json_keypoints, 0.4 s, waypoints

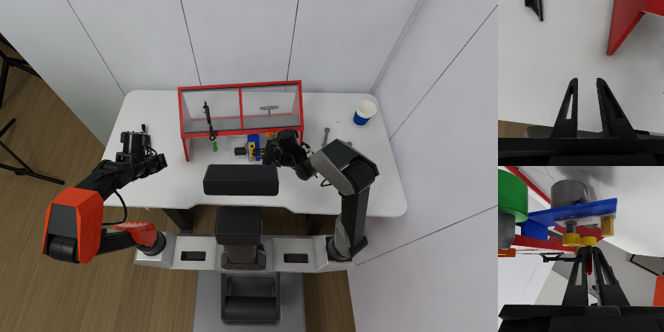R 309 -27 87, 44 74 -51, -86 18 -48, 7. L 236 303 123, 62 1 -78, 22 -96 17, 21. Camera -194 -37 892, 48 3 -87, 4 -100 -2
{"right": {"points": [255.9, -115.3, 148.2, 320.9, -29.6, 93.3, 297.3, -24.6, 80.1]}, "left": {"points": [161.4, 301.4, 217.4, 240.5, 283.1, 126.8, 231.5, 322.1, 120.1]}}

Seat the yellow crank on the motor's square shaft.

{"right": {"points": [260.6, -113.0, 143.5, 322.8, -27.8, 85.5, 305.6, -24.2, 75.8]}, "left": {"points": [161.8, 301.7, 218.1, 240.6, 283.2, 127.2, 231.5, 322.0, 120.4]}}
